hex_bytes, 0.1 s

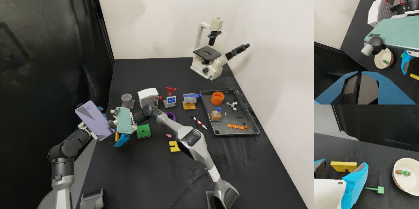R -253 808 438, -70 71 -10, -14 0 99, 96. L -261 588 444, 16 47 87, 43 76 -49, 52. Camera 858, -1 75 66, 100 1 0

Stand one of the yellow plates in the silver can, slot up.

8007FE7F88077F38086A4800800800800800800A60
